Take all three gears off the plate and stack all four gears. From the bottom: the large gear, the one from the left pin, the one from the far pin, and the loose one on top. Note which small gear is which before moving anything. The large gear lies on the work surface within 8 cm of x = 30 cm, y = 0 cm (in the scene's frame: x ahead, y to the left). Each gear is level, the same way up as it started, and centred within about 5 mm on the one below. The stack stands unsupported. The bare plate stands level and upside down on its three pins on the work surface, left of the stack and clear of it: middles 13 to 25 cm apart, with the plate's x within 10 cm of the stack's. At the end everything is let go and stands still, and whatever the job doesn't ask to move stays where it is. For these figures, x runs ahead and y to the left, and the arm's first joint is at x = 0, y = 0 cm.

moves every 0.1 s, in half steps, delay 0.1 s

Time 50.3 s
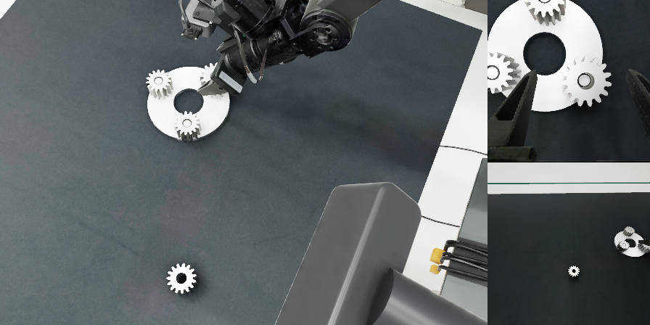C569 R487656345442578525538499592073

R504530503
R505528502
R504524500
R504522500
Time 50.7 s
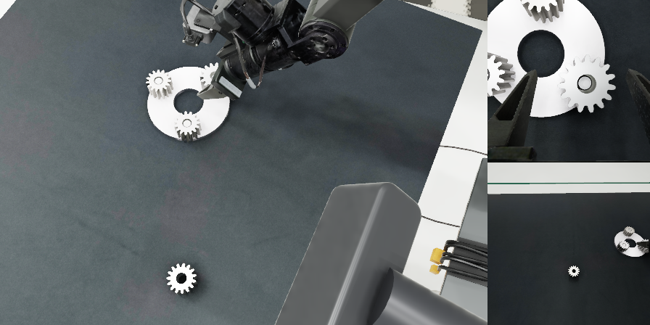C569 R487660346443578525539499592073

R504522503
R505522502
R505518502
R504512500
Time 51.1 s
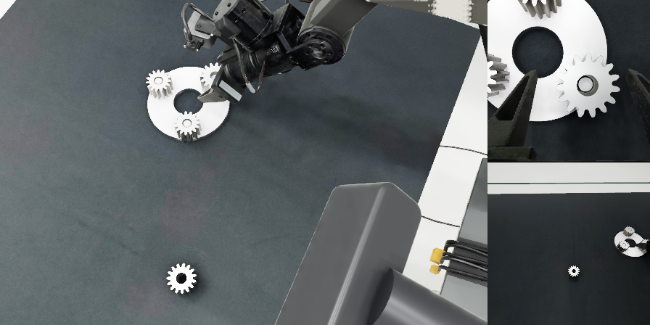C569 R487663346443578524539499592073

R503506501
R503504501
R503502501
R503502501
hold
R502502499500500500460
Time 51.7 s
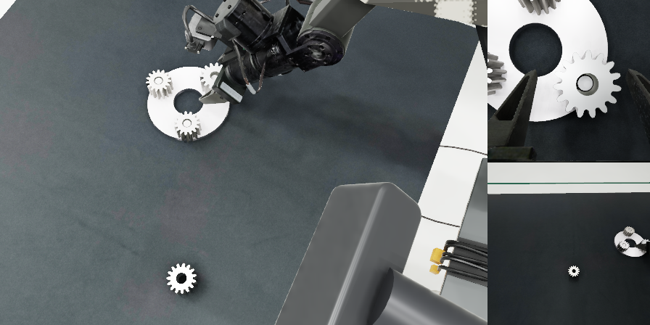C569 R487663346443579524539499592073

R502500499500500500460
R500500500500500500460
R499500498500500500460
R499500498500500500460
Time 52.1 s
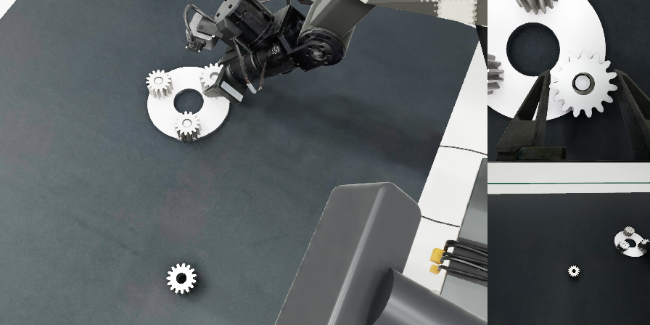C569 R487664347443578525539499592050

R499500498500500500460
R496488500
R490478503
R490464503
